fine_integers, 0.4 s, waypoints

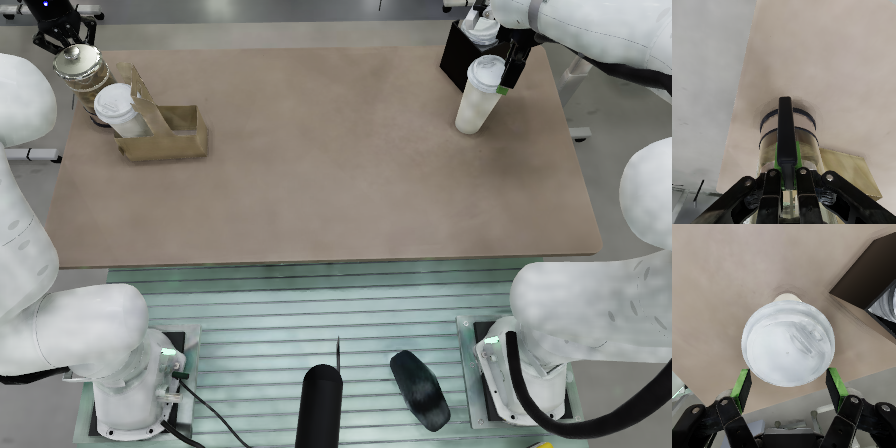R 500 -377 172, 0 0 -100, 92 -38 0, 78. L 613 531 120, -24 -11 -97, 43 -90 0, 11. Camera -147 3 886, 41 -2 -91, -3 -100 1
49977,-37701,17247,26126,17430,-41,7827,61347,53103,11992,29902,6688,-3937,1086

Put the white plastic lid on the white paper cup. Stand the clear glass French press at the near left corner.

50015,-37695,16799,26116,17418,-52,8220,52065,56850,11844,29079,8931,-3772,8
